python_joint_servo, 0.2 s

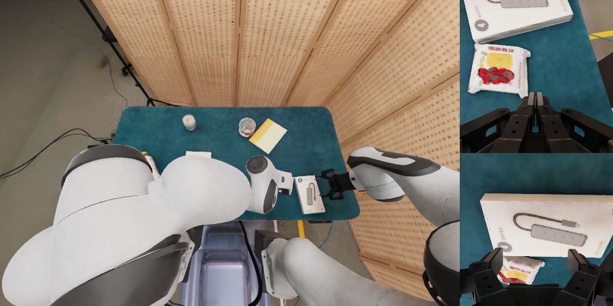R joints -51 8 14 -145 21 130 -20, 323 -424 90, -9 45 -89, -98 -19 0, 70. L joints -19 18 -39 -140 -47 171 43, 285 -206 98, -8 -44 -90, -99 11 3, 1. Camera 158 8 846, 37 4 -93, 10 -99 0
right.servo_j([-0.890, 0.132, 0.243, -2.536, 0.368, 2.264, -0.347])
right.gripper.move(0.070)
left.servo_j([-0.324, 0.321, -0.681, -2.447, -0.828, 2.976, 0.747])
left.gripper.move(0.001)

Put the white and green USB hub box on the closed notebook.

right.servo_j([-0.912, 0.197, 0.205, -2.483, 0.308, 2.268, -0.367])
left.servo_j([-0.602, 0.405, -0.462, -2.346, -0.668, 3.031, 0.439])
left.gripper.move(0.000)
